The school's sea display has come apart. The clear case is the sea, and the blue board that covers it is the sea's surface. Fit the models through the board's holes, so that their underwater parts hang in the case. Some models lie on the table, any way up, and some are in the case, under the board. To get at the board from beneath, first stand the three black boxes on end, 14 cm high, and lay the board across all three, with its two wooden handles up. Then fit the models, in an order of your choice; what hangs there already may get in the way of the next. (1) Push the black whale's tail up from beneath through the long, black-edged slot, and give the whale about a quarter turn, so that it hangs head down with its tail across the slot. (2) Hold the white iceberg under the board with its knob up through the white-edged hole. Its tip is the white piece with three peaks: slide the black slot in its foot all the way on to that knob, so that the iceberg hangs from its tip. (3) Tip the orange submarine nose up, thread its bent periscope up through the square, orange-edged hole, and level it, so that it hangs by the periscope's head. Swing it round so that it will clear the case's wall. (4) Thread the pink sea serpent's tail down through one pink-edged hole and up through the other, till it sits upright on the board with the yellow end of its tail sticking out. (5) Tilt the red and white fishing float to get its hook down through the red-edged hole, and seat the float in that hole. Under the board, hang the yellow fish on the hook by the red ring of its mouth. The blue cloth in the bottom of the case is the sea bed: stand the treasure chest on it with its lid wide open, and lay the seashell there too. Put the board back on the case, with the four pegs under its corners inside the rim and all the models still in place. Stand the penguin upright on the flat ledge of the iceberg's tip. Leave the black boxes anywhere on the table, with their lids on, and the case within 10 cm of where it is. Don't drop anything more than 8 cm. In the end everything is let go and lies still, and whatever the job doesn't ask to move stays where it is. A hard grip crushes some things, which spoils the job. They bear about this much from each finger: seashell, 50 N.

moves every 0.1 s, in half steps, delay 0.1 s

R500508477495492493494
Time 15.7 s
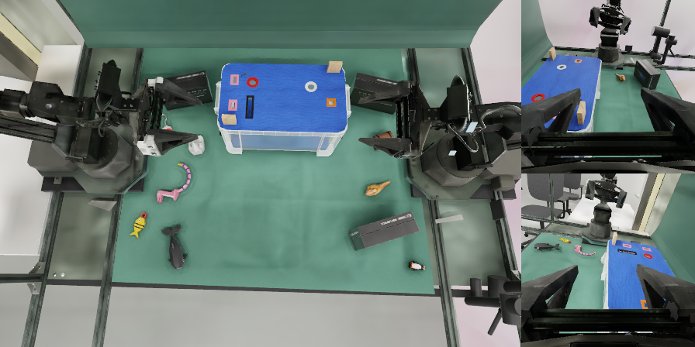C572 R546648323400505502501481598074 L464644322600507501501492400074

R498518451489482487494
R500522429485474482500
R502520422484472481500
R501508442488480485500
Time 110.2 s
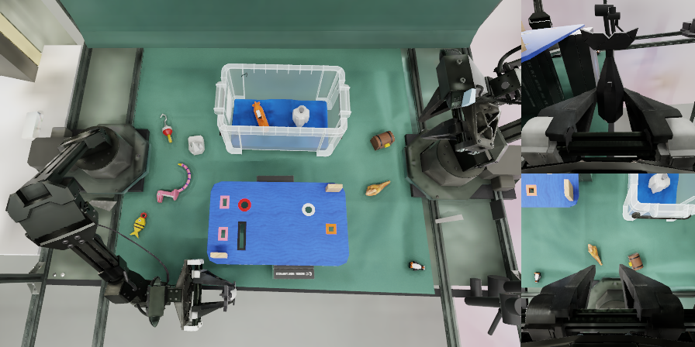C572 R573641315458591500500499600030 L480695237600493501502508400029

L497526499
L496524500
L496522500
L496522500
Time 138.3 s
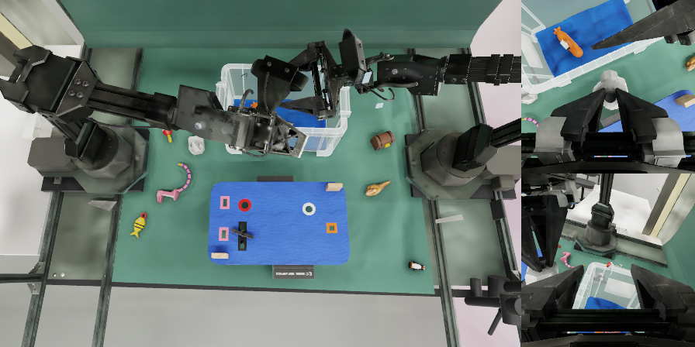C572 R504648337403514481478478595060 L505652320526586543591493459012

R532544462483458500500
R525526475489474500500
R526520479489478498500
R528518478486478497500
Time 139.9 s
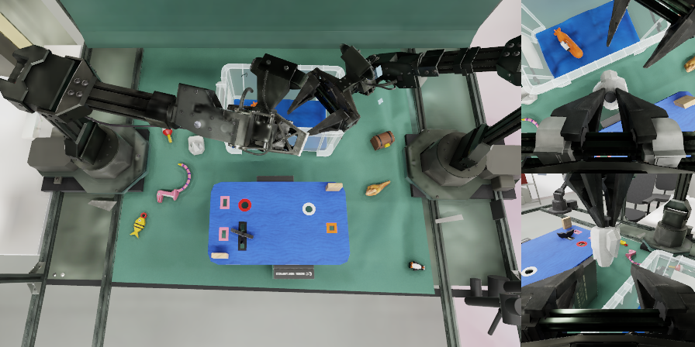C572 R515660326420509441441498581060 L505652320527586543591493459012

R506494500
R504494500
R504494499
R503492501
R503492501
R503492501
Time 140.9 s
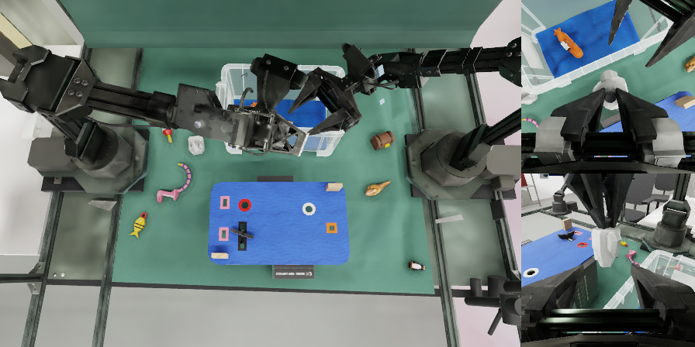C572 R516660327419509442442499581060 L505652320527586543591493459011

hold
R484502487
R466504474502502499500
R471506475
R467506476
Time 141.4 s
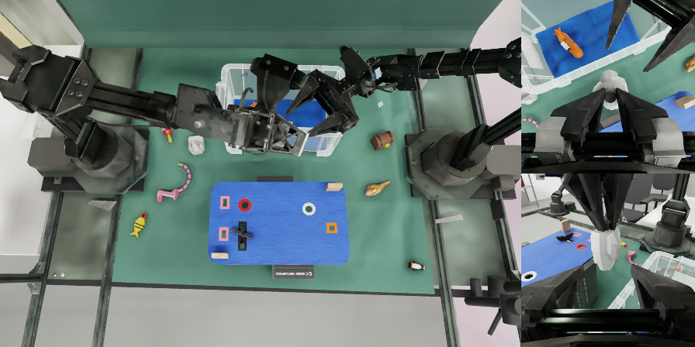C572 R513660323419509443442500582060 L505652320527586543591493459011

R465504481
R465504481
R472504483
R474502489
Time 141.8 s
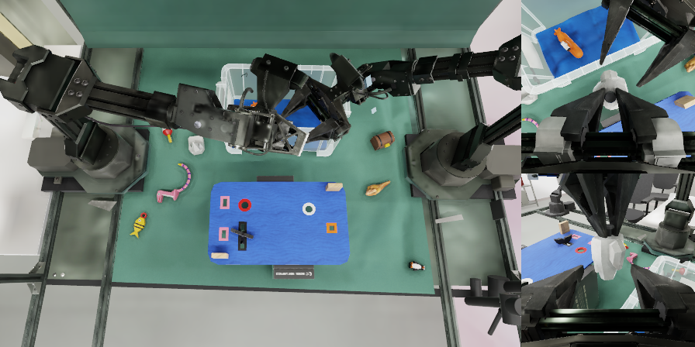C572 R509661321418509443443500582060 L505652320527586543591493459011

R477502490
R476504488
R479504489
R479504489
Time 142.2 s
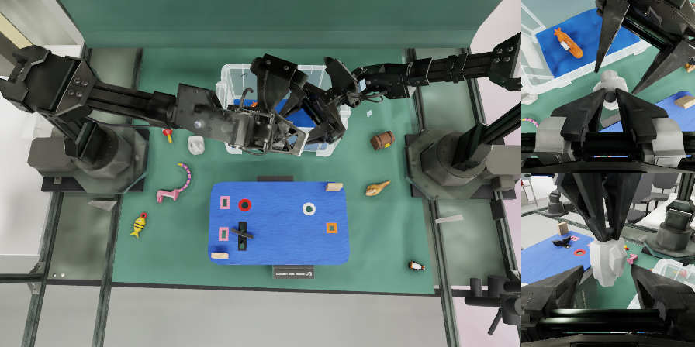C572 R507661319418510443443500582060 L505652320527586543591493459011

R479502489
R484502491
R490502495
R490502497
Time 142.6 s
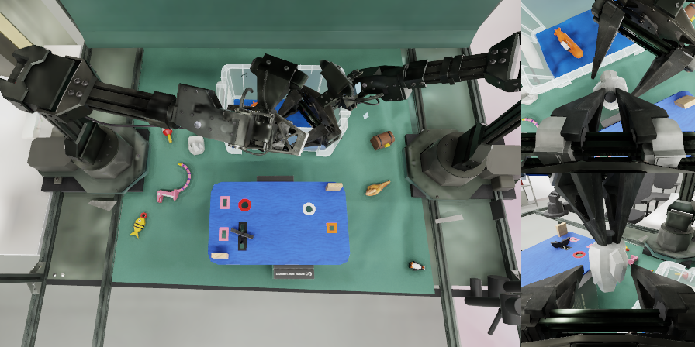C572 R505661318418510443443500582060 L505652320527586543591493459011

R493502498
R493500498
R493500498
R493500498
R495500498
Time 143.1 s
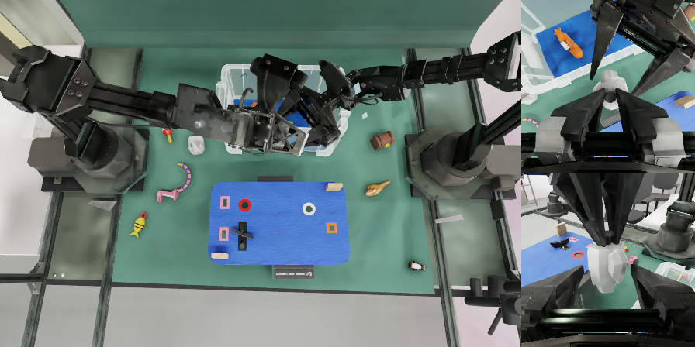C572 R504661318418510443443499582060 L505652320527586543591493459011

hold
hold
hold
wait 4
R500500500502500499460
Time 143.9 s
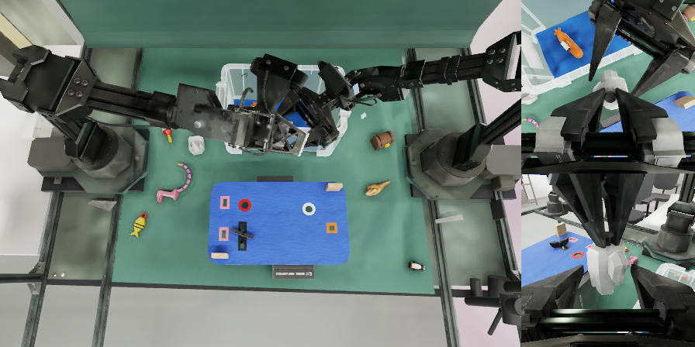C572 R504661318418510443443499582060 L505652320527586543591493459011

R500500500502500499460
R500500500500500500460
R500498500500500500460
R500498500500500500460
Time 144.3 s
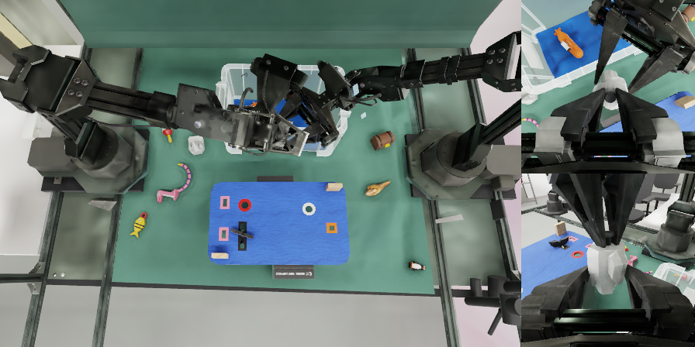C572 R504661318419510443443498582042 L505652320527586543591493459012

R502498499501500502460
hold
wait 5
L500500500500500500516
L502500499500500500516
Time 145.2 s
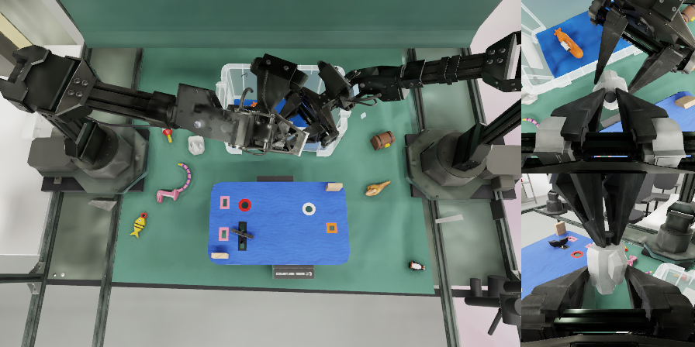C572 R504661318418510443443497582041 L505652320527586543591493459014

L501500502500500500512
hold
hold
hold
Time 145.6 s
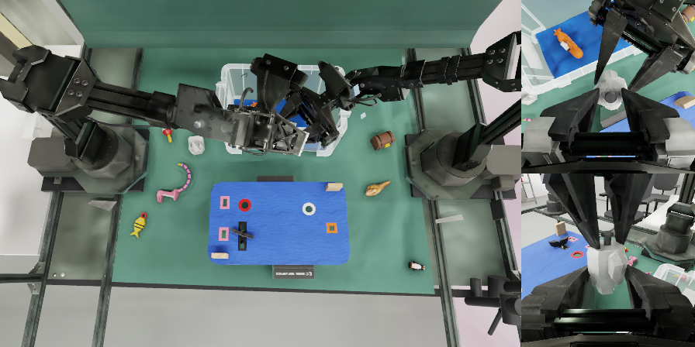C572 R504661318418510443443498582041 L505652320527586543591492459026

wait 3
L494482490
L488462479
L483440468
L482428460
L488446468
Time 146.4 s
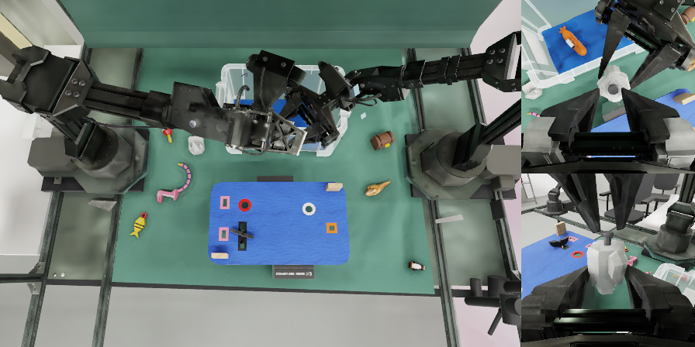C572 R504661318418510443443498582041 L502645317525586544592494461026

L494470483
L500486494
L501488497
L501488497
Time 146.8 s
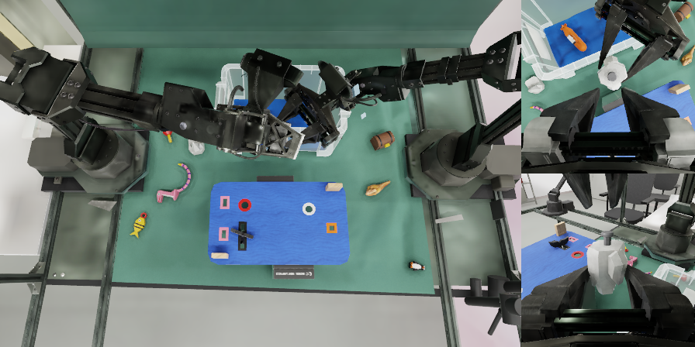C572 R504661318418510443443498582041 L501642315525586543591493460026

L501490497
L500494496
L499494498
L499496496
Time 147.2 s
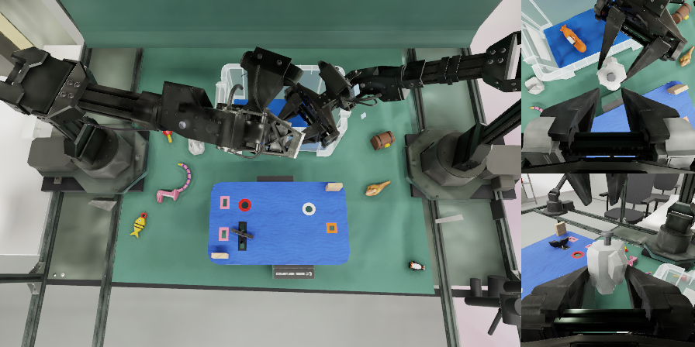C572 R504661318418510443443498582041 L501641315526586544591493460026

L499498496
hold
hold
hold
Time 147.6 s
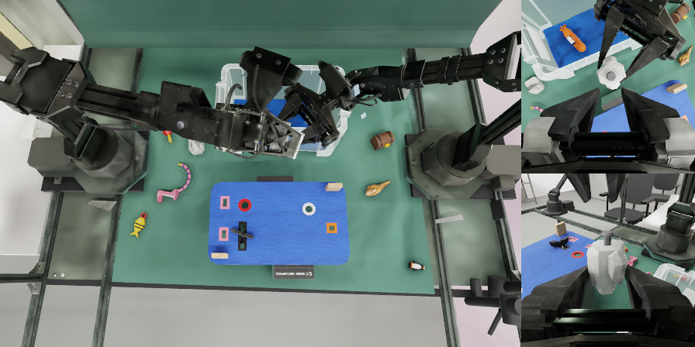C572 R504661318418510443442498582041 L501641315527586543591492459026

hold
R523494493506498504490 L486518497500494500534
R546486486512496508490 L472534494500490500534
R567486478516492513490 L457554493501486502520
R574492476514490514490 L450562493501484502500
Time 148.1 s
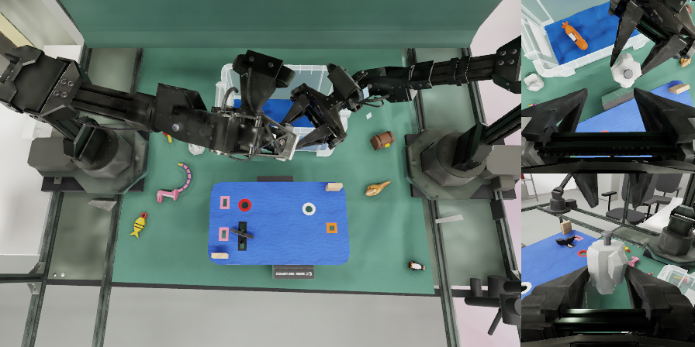C572 R511659315420510441440491580041 L497644314525586544593491464059

R577496472512490515490 L447566495501482504500
R549500483507494508490 L463548497501490504500
R547506478498494507490 L461548500501490504500
R556514472492492507490 L452556504503486503500
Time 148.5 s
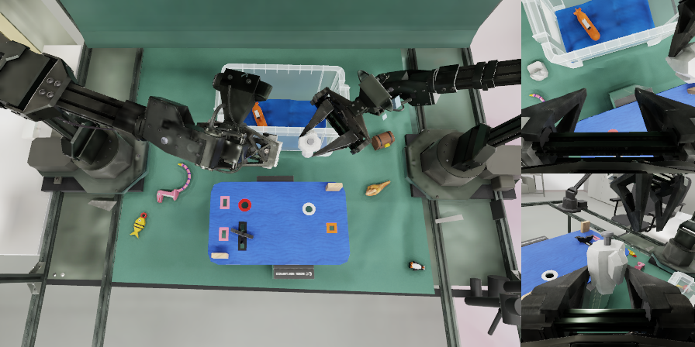C572 R522658311422507437437482576041 L490652313522586546596490472059

R567514463491488510490 L443564503503484503500
R546510476491492505490 L458550501503490503500
R546510476487494505490 L456548504503492503500
R558512471481494507490 L447556508503488503500
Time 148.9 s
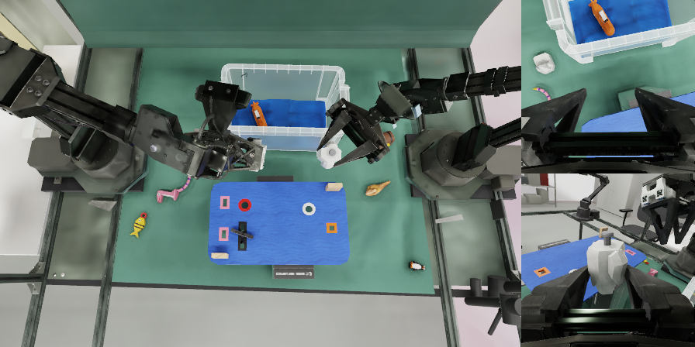C572 R532659305426499433434483573041 L483659314520585548597489479059

R568512465478492511490 L438562507503486503500
R546508476485494506490 L455550507504490505500
R547512473484494502490 L454548509504492505500
R555518464480494503490 L446554515506488504500
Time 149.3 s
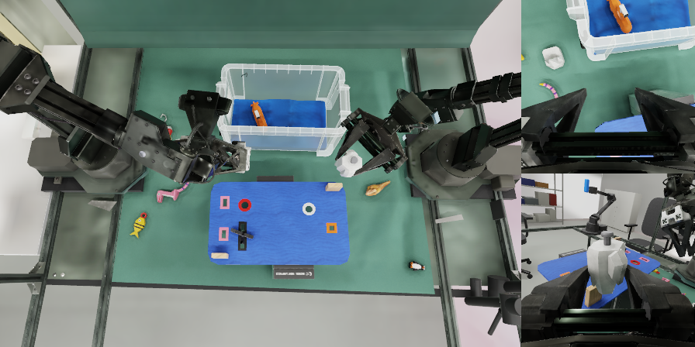C572 R542659300429489431432486572041 L475666315517585550598489486059

R566522455476490505490 L435560514506486504500
R545522467483492500490 L452548510504492505500
R529536463489488494490 L452550514506492504500
R520554452494484490490 L445558519506488504500
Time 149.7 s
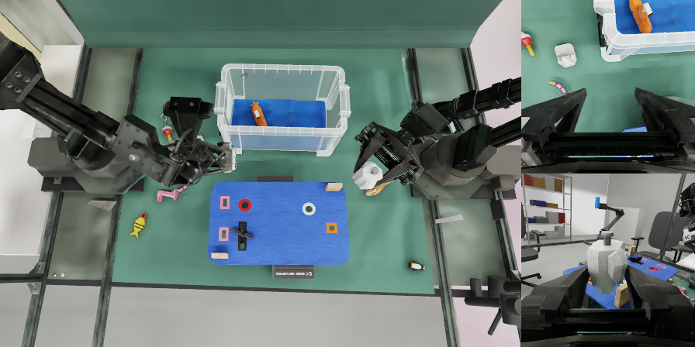C572 R550661294433479429429490570041 L467672316515584552599487492059

R524564439495478487490 L435566521507486506500
R518548457496484489490 L455548515507492506500
R513550461499484487490 L455550517509492507500
R511562455502482484490 L449558524509488507500
